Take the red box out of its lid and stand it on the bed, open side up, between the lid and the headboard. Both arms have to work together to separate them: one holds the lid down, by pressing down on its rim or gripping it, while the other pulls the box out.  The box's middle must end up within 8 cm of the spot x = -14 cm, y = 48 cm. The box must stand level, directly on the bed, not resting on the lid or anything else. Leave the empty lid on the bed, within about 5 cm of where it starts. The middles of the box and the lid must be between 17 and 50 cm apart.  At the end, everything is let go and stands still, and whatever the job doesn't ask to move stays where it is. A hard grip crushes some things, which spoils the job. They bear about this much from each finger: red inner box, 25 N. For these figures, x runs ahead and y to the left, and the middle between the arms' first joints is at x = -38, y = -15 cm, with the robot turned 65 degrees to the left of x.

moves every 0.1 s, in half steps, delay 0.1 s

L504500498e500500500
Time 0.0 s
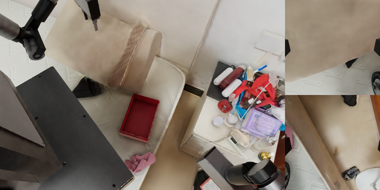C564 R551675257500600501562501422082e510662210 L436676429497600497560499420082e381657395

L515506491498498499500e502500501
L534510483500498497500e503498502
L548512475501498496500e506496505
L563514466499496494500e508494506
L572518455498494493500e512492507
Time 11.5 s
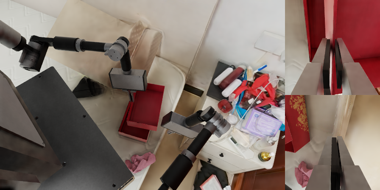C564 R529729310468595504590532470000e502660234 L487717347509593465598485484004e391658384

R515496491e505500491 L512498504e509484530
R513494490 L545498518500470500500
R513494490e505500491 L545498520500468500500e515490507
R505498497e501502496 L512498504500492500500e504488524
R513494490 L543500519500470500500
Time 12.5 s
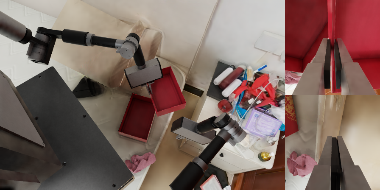C564 R536725304468595505590532470000e506660230 L507716356524593473594484529003e400651388

L538500523500470500500
Re497502498 L538502523500470500500e517490498
L541504532500462500500
Re498502496 L531502525500468500500e513490500
Re498502496 L506498505500492500500e508486519
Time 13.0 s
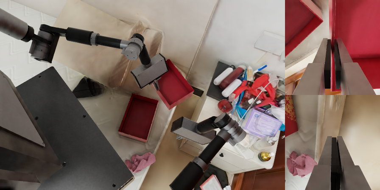C564 R536725304468595504590532470000e506660230 L516716362530593480583484553003e404648389

L530502529502470501500
L545512559500452500500
L541516568500456500500
L528542558500476500500
L524560544
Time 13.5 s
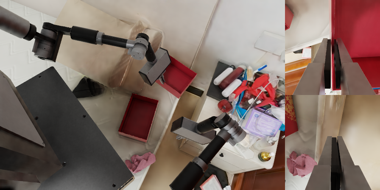C564 R536725304468595504590532470000e506660230 L525719374535593490564484575003e409645388

L513566526
L503572510
L496554502
L496536499
L500522500
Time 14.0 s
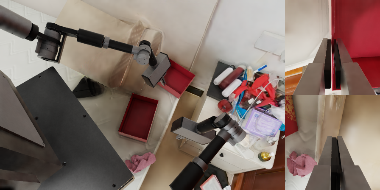C564 R536725304468595504590532470000e506660230 L527736379535593491562484576003e413643385

L500512500
L500508500
L500506500
L500502500500500500528
L498500499502500501528
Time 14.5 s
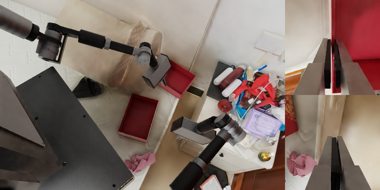C564 R536725304468595504590532470000e506660230 L528738379536593491562483576013e414642384

L500500500500500500506e503494510
L501498498e501494511
L499482502
L500468500
L502440501
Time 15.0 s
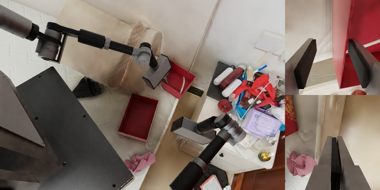C564 R536725304468595504590532470000e506660230 L528735377536593490563484576030e414642385

L500420500
L501424498
L501428498
L500462497e497502500
L501492496e501504493
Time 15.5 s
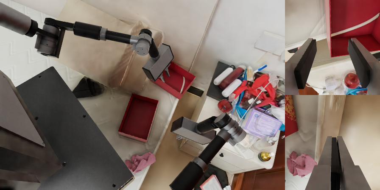C564 R536725304468595504590532470000e506660230 L528717378536593491562483576030e411642390

L499502492
L499500494
L500500497
L500502497
hold
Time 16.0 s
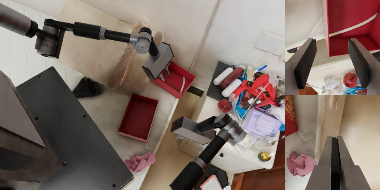C564 R536725304468595504590532470000e506660230 L528717379536593491562483576030e411642390

hold
hold
hold
hold
hold
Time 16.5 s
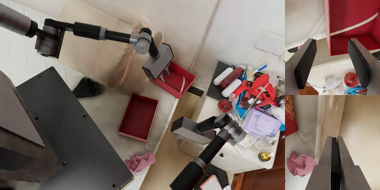C564 R536725304468595504590532470000e506660230 L528717378536593491563484576030e411642390

hold
hold
hold
hold
hold
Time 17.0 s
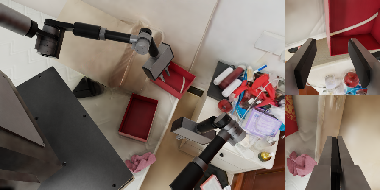C564 R536725304468595504590532470000e506660230 L528717378536593491563484576030e411642390

hold
hold
hold
hold
hold
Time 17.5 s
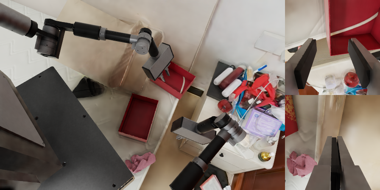C564 R536725304468595504590532470000e506660230 L528717378536593491563484576030e411642390

done
